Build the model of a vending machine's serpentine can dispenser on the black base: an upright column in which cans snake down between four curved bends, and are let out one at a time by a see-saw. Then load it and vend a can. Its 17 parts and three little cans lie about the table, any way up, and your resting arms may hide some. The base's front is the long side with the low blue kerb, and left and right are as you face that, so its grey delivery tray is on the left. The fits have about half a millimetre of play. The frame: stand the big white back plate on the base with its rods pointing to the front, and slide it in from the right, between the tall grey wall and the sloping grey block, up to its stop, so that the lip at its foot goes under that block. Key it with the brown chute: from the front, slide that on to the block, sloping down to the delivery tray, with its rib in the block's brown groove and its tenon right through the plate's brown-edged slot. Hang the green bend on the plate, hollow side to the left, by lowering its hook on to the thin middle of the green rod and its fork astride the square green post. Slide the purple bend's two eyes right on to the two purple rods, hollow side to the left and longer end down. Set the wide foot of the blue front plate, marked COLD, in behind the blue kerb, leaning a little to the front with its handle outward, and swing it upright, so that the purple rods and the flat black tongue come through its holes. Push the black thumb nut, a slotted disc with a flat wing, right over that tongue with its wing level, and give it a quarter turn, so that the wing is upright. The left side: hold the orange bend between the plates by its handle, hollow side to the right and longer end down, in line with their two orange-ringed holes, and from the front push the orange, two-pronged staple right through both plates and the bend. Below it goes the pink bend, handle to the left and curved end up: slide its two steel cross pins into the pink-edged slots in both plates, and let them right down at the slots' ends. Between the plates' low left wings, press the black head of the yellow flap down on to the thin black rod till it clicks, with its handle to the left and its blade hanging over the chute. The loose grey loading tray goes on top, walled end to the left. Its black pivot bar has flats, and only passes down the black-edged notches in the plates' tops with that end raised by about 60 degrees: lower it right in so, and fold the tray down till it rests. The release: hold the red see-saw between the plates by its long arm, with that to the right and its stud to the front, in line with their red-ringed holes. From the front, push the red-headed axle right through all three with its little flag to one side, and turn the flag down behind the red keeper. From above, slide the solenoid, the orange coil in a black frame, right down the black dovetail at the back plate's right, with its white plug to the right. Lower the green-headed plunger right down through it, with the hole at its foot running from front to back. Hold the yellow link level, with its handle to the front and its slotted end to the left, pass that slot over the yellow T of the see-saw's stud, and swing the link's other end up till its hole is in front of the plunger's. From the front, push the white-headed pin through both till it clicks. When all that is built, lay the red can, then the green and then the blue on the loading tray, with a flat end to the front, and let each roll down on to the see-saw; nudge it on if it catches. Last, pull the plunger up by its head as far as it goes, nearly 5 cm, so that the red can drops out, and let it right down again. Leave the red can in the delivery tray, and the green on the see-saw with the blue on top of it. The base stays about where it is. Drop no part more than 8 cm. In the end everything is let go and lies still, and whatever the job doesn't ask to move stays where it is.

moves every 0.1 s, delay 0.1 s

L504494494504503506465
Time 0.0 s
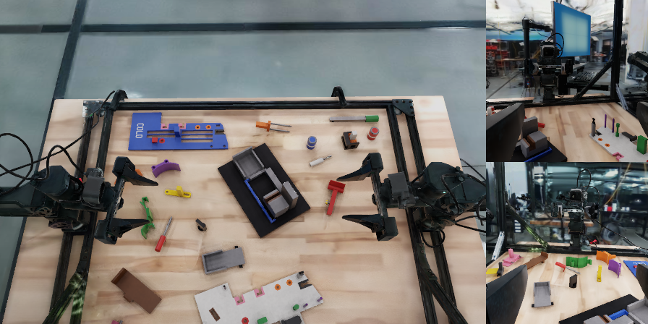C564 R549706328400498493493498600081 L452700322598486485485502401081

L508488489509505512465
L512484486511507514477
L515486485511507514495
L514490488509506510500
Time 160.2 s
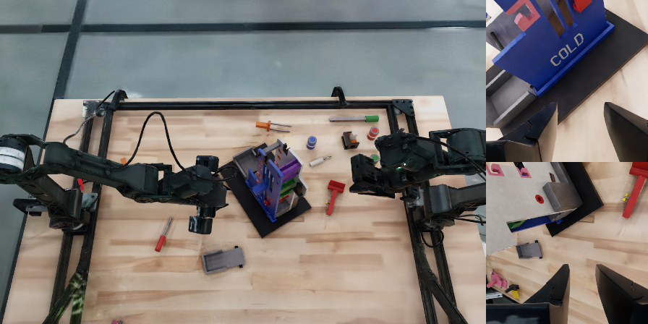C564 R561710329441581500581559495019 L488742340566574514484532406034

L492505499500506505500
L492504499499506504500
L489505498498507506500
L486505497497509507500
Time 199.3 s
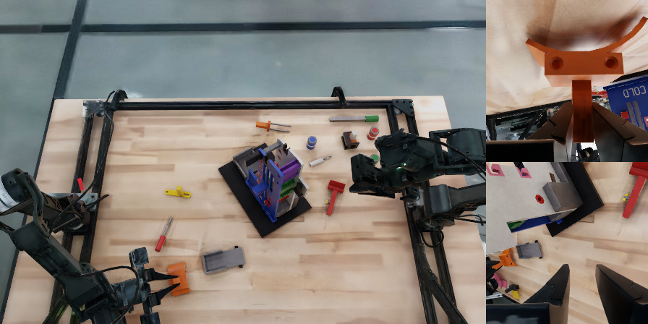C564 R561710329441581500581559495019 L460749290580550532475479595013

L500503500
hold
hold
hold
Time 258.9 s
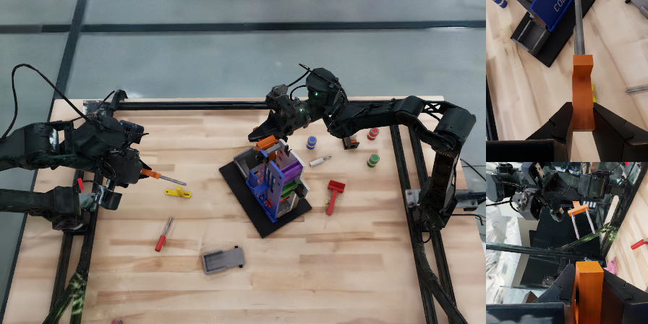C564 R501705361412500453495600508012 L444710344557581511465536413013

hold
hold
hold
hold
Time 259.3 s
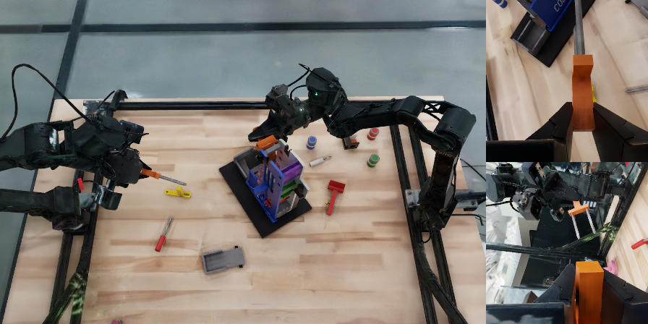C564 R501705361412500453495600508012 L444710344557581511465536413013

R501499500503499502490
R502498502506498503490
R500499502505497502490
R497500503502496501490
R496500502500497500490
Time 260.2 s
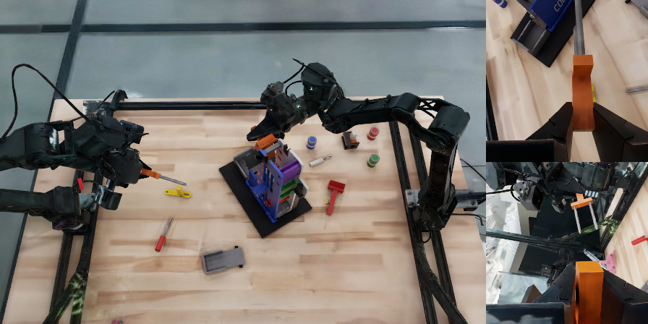C564 R501705361416500446492599512012 L444710344557581511465536413013

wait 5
R502500501
R504500501
R503500501
R503499500500501500490
R505499500
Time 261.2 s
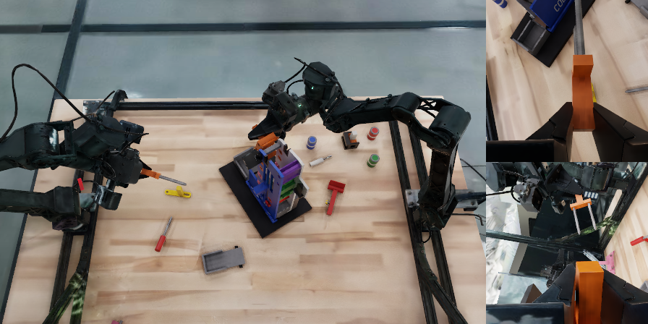C564 R502705361415500447492599512012 L444710344557581511465536413013

R504501499
R502500500500501500490
hold
R501500499499501499490
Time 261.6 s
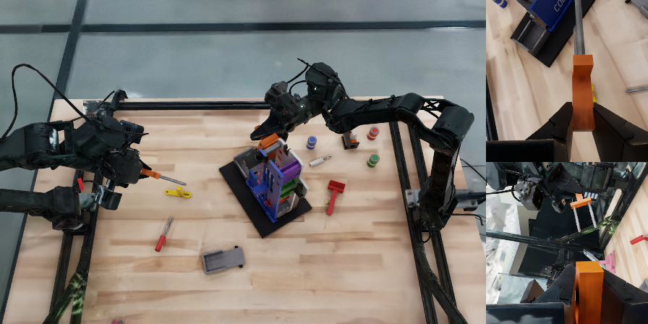C564 R503705361415500448492599512012 L444710344557581511465536413013

R502502497496500498490
R502503496495500497490
R502502497495500497490
R501503496494500496490
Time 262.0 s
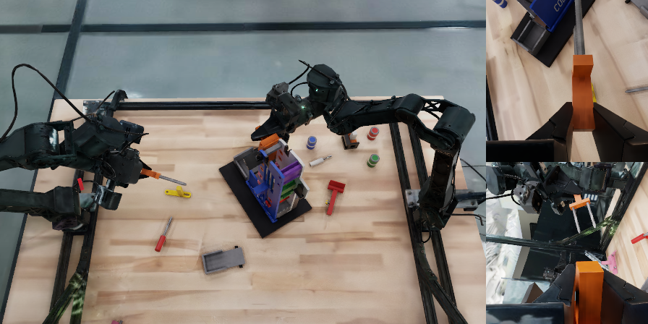C564 R503705361414500449495599509012 L444710344557581511465536413013

R500500500500500500490
R500500500500500500490
R500500498
hold
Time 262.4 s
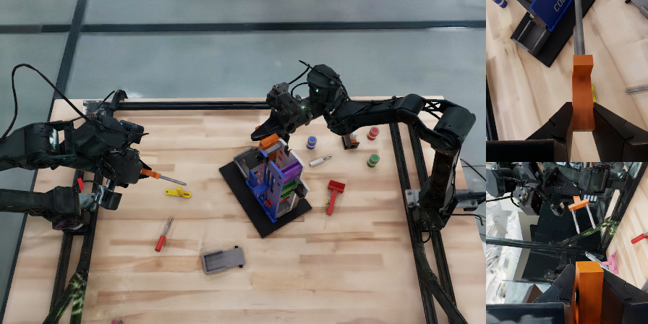C564 R503705361414500450496600507012 L444710344557581511465536413013

hold
R501500498
R501500498 L504497498498496499490
L509494496495492499490
L512492495494490499490
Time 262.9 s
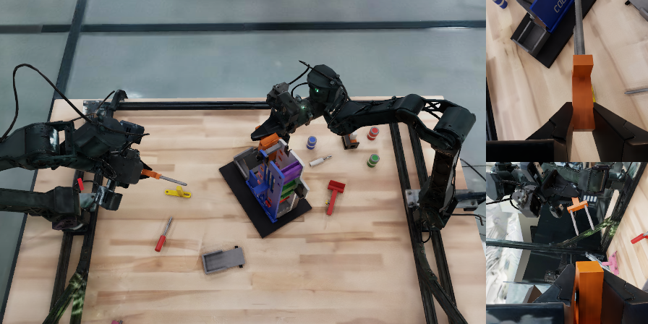C564 R503705361413500450496600507012 L445709343557581511468535412013

L509495497496493499490
L509496496497494499490
L511495496496492499490
L513493494495490498490
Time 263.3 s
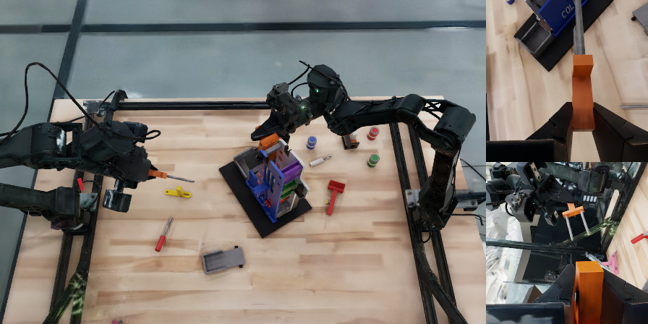C564 R503705361413500450496600507012 L449707342557581513478530407013

L509495496496493498490
L509496496496493498490
L512495497496492498490
L514495494495491498490
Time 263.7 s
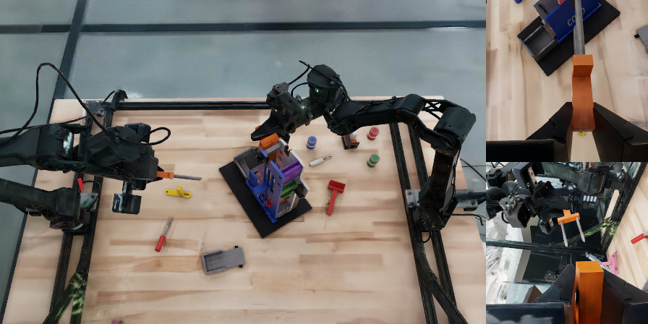C564 R503705361413500450496600507012 L453705340557581515489525404013

L510497497497493499490
R498500503 L510497496497493498490
R495500507 L512496496497491497490
R494500510 L514496495497490497490
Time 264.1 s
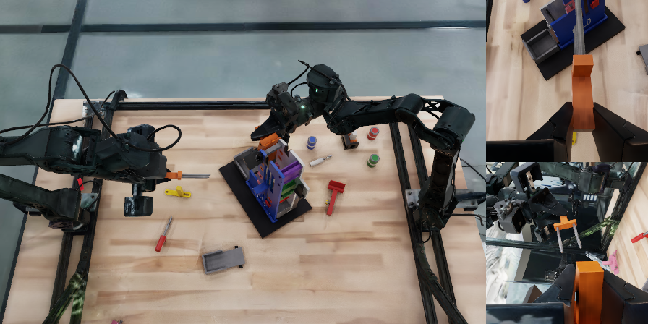C564 R503705361414500449496600506012 L458704338557580518501521402013

R495500510 L511497496497492498490
R495495508502500502490 L510498495497493498490
R495490507504500503490 L511498495497493498490
R494488507504500504490 L513497494497492497490
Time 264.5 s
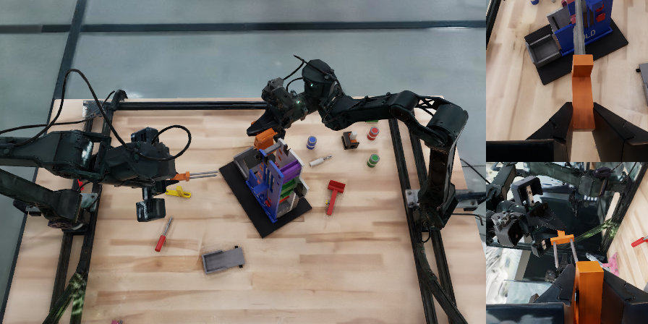C564 R500704364414499449495600507012 L462703337558579521512517402013

R494488507504500504490 L512497495497492497490
R496487504505500505490 L511498495498493497490
R497486499506500505490 L510498495498493497490
R497486497506499505490 L510499494498494497490
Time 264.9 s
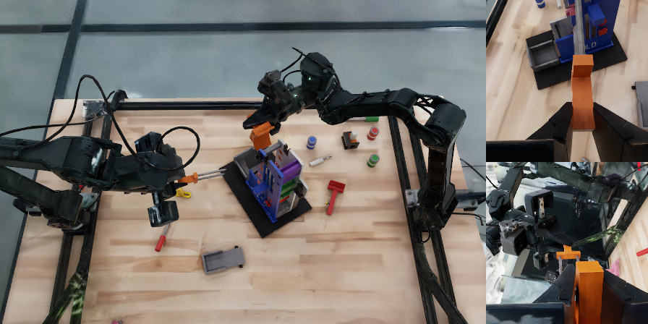C564 R498700366415498448489599513012 L467702335558577525523513404013

R497485497506499505490 L509499494497494497490
R497485497506499505490 L509499494497494497490
R498491498504500504490 L506499497499496498490
R497491497504499504490 L506499496499496498490
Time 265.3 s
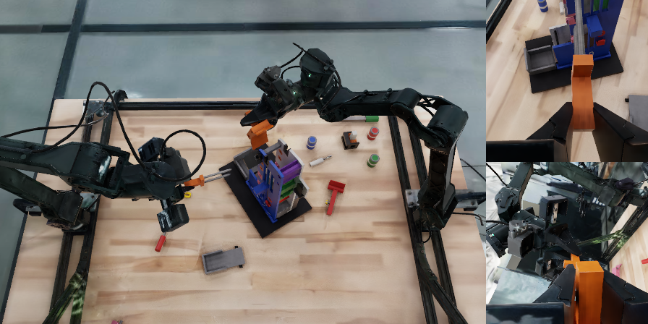C564 R497694365416496446482596521012 L470702332559576527532509406013

R496490494505499504490 L508499495498495497490
R496488492506499505490 L510498493497494496490
R496487493506499506490 L509498493497494496490
R496487494506499506490 L509499493498494497490
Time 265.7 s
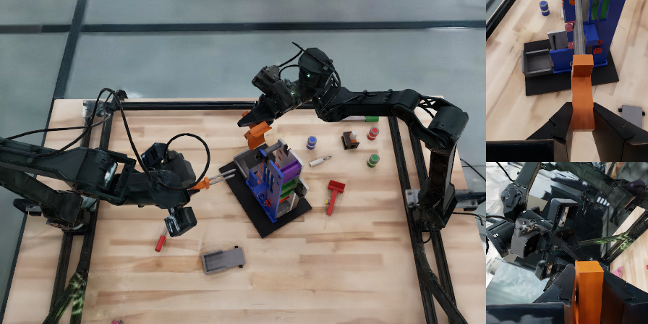C564 R495691362417495444476594526012 L474701330560574530538506408013

R495488493506499505490 L508499494498495497490
R495489492506498505490 L507499494498495497490
R495488491506498505490 L506499494498496498490
R496489491506498505490 L506499495499496498490
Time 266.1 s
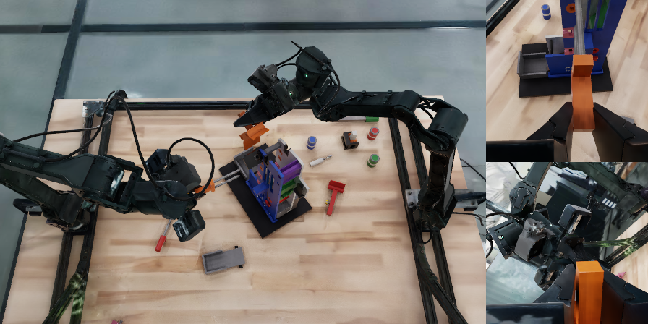C564 R493686359419493441469589533012 L477701328561573532545502411013

R496489491506499505490 L506500495499496497490
R497492495504499504490 L504500496499497498490
R497492494503499504490 L501500499
R497491493504499505490
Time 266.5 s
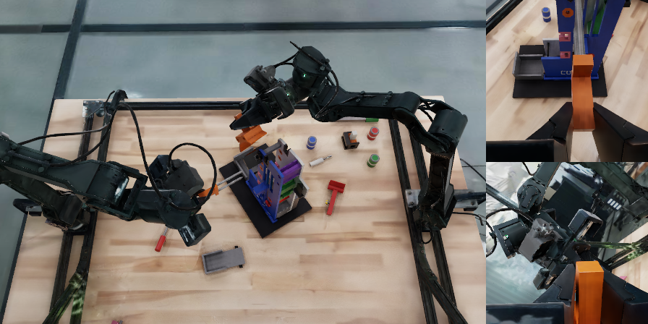C564 R491682356421493439462584538012 L479701326562571534549499413013

R496490490505499505490
R496490490505498505490
R496490491505498505490
R497492493504499504490
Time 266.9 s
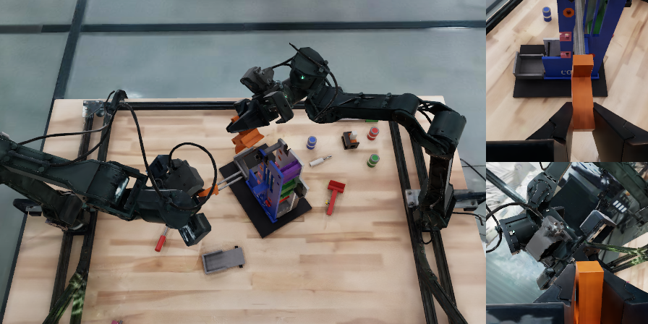C564 R490679352424491436456580542012 L479701326561571534549499413013

R497491492504499504490
R497491491504499505490
R498489490505499505490
R498490490505499505490
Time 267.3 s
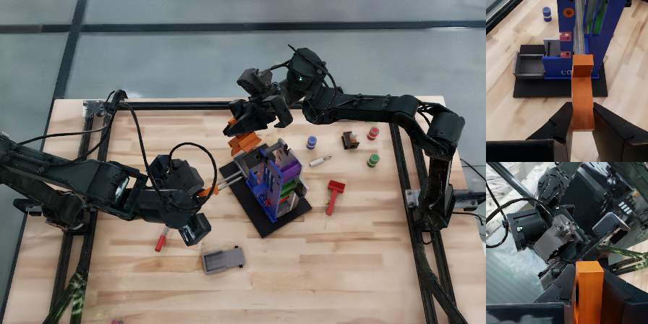C564 R488676348426491434451575545012 L479701326561571534549499413013

R498490489505499505490
R498490491504499505490
R498490491504499505490
R499489490504499505490
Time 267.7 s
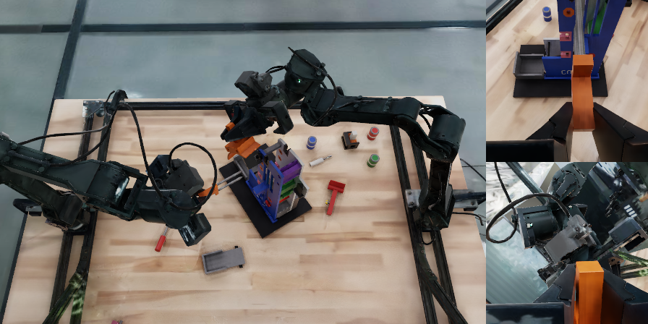C564 R487672344428490432445568548012 L479701326561571534549499413013

R500490490504499505490
R500489490503498505490
R500489490503498505490
R500489490504499505490
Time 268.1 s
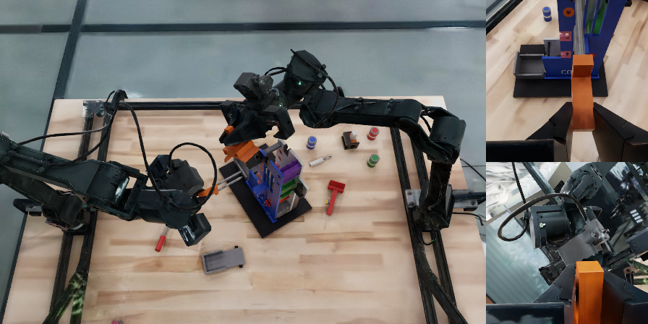C564 R487668340430489429439562550012 L479701326561571534549499413013

R500492492503500504490
R502491493503499504490
R503490493502499504490
R504489491502499505490
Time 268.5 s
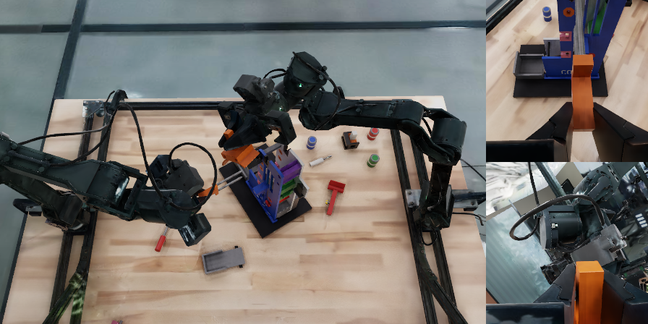C564 R487664336432488427435557551012 L479701326561571534549499413013

R504488490503499505490
R504488491503499504490
R504488491503499504490
R505489491502499504490
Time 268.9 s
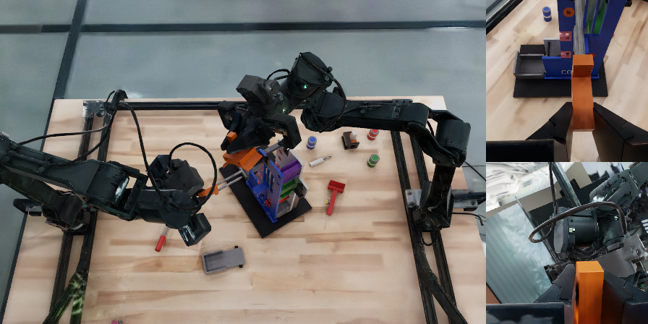C564 R488660332435486426431551551012 L479701326561571534549499413013

R503492493502499503490
R504492494501499503490
R506490494501499504490
R508489492502499504490
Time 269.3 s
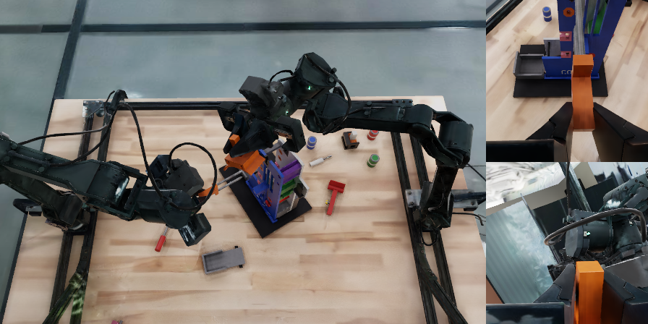C564 R490656329437485424428546551012 L479701326561571534549499413013

R507490492502499504490
R507490492502499504490
R507490493502499504490
R508489492502499504490
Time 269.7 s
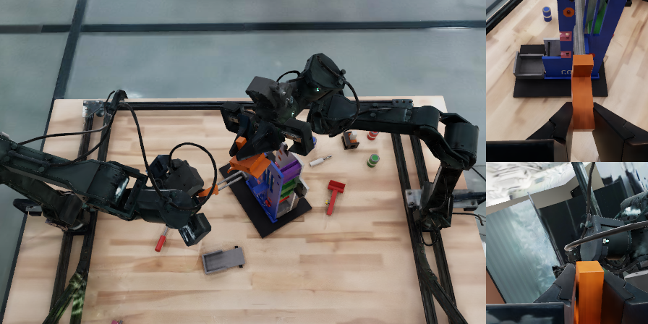C564 R493652325439484422424541551012 L479701326561571534549499413013

R506492494501499503490
R506492494501499503490
R508492494502499503490
R509490493502499504490
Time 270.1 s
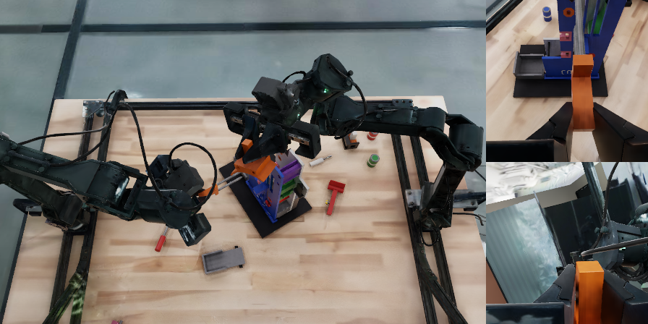C564 R495649322442483421422537550012 L479701326561571534549499413013

R509490492502498505490
R508491493502498505490
R509490493502498504490
R509490493502499504490
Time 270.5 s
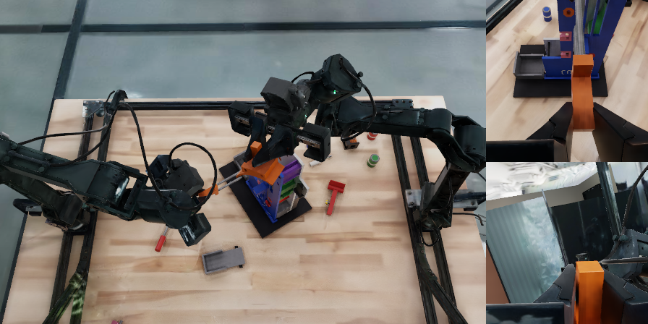C564 R498645319445482418418530549012 L479701326561571534549499413013

R507492494502499504490
R507492494502499504490
R508492494502499504490
R509491493502499505490
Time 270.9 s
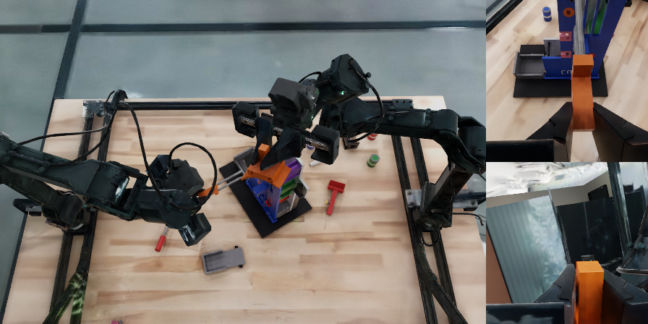C564 R501642316448481417416525547012 L479701326561571534549499413013

R509491493502499506490
R509492493502498505490
R508492493502498505490
R507494494502499504490
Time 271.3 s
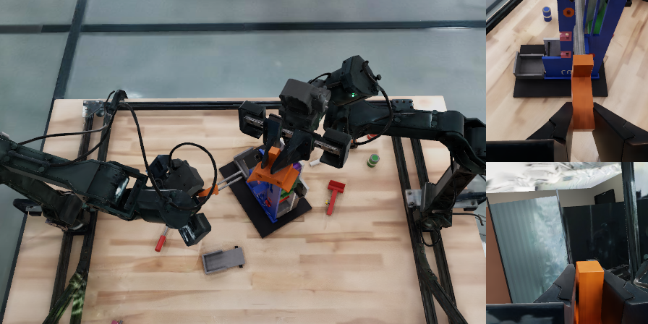C564 R505638313451480415413518546012 L479701326561571534549499413013

R505494496501500503490
R505495496501499503490
R505496496502499503490
R505495496502499504490
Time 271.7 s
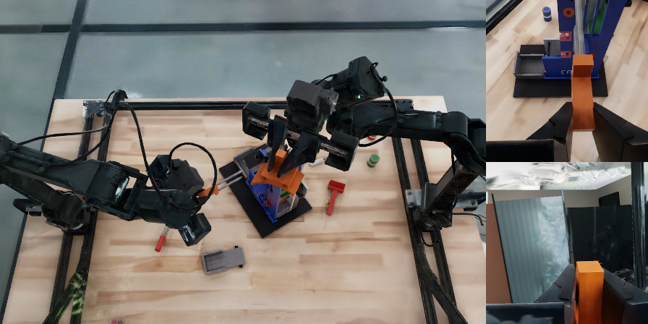C564 R507636311454480414411513545012 L479701326561571534549499413013

R504496497501500503490
R504496497501500503490
R504497498
R503496498501499502490
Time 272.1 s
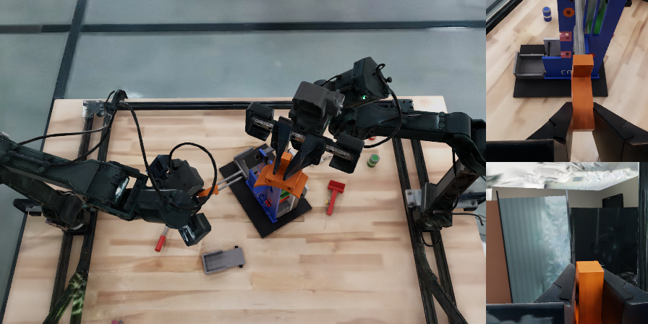C564 R509635309455480413411509544012 L479701326561571534549499413013

R503496497501499503490
R503496497501500503490
R503498498500500502490
R503497498500500502490
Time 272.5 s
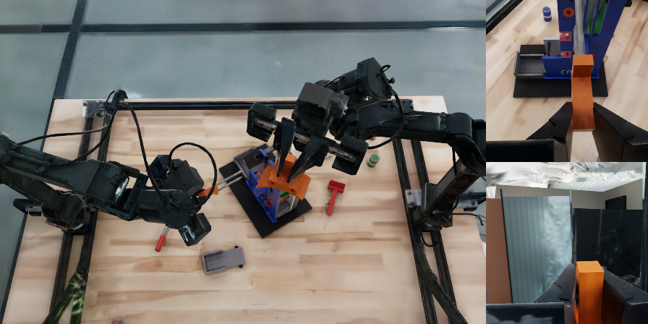C564 R510633308457479412410505543012 L479701326561571534549499413013

R503497497501499502490
R503496498501499502490
R503496498501500503490
R503497498
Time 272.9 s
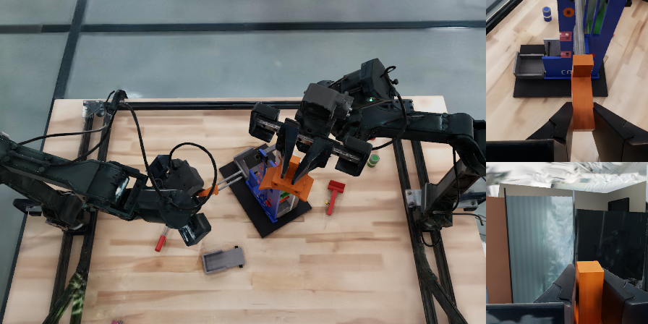C564 R511632307459479411409503542012 L479701326561571534549499413013

R502498499
hold
hold
hold
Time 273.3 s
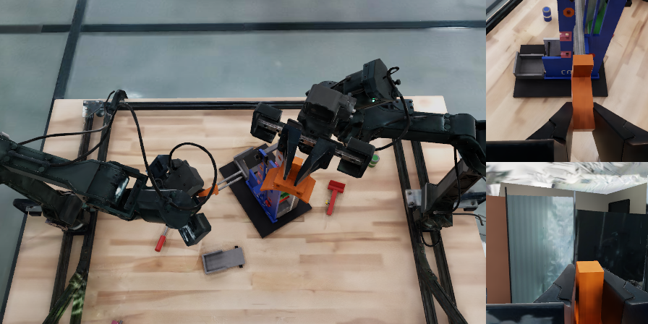C564 R512632306459479411409501542012 L479701326561571534549499413013

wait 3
R503498496501499503490
R507496491502497506490
R509494488503497507490
R510494488503497507490
R509494489503497507490
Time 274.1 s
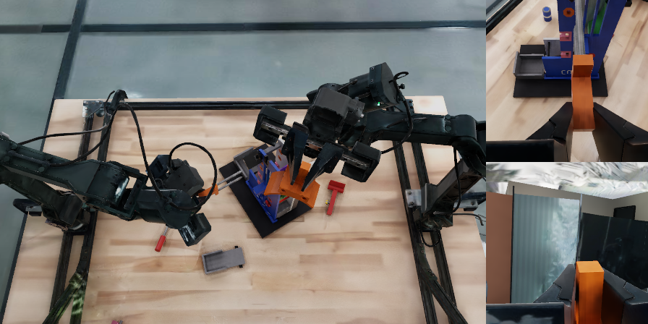C564 R514630303463478410408493539012 L479701326561571534549499413013

R506496493502498505490
R502499491501498504490
R500501487501498504490
R500502485501497505490
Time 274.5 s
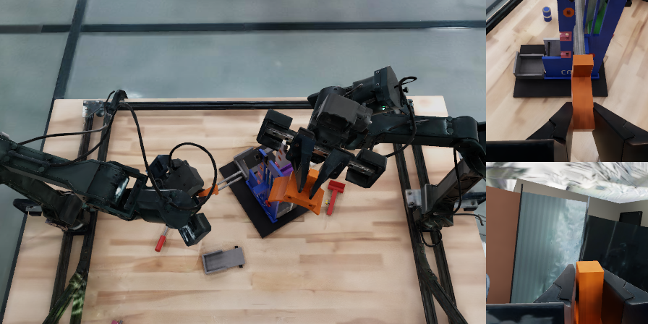C564 R516628299468478408408486536012 L479701326561571534549499413013

R500502485501497505490
R500502485501497505490
R500501486501497505490
R496504489501498503490
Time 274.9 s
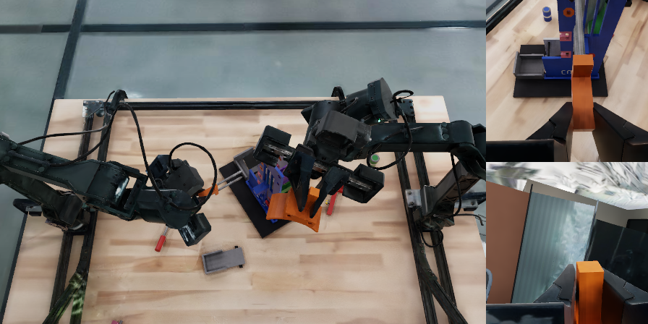C564 R516629292473477406407479532012 L479701326561571534549499413013

R494506490
R492508490499499499490
R492508490
R492508490499498499490
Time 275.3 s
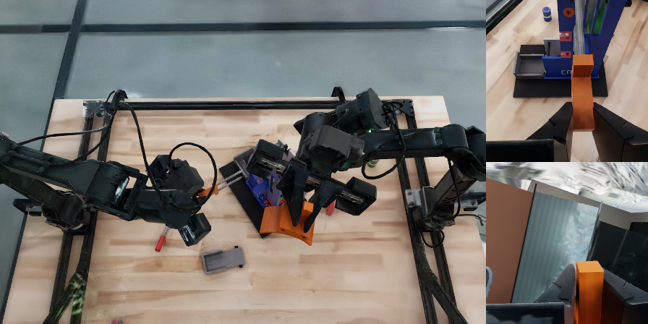C564 R514631288475477406407478530012 L479701326561571534549499413013

R492508490
R493508490
R495506493
R494507493499499500490
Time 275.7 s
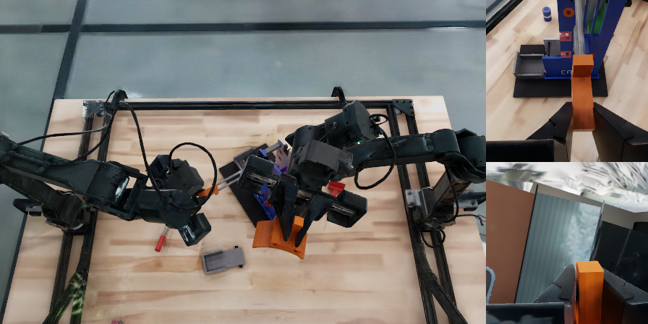C564 R511635284476477406407479529012 L479701326561571534549499413013

R493508493499499499490
R492509492499499498490
R492510492
R491510491500499498490
